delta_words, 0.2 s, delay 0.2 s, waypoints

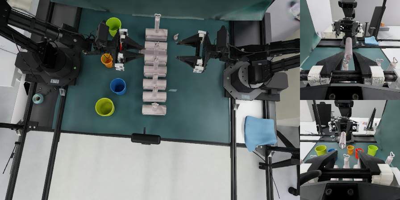R 118 639 322, -99 5 12, 12 -3 99, 50. L -25 641 317, 100 2 -8, -8 0 -100, 19. Camera 901, 1 98 20, 100 -1 0

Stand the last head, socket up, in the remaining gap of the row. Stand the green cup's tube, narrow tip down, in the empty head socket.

R left 2 up 2 near 12 tipnear 1 ccw 2 tipleft 3 close 1 L right 0 close 19
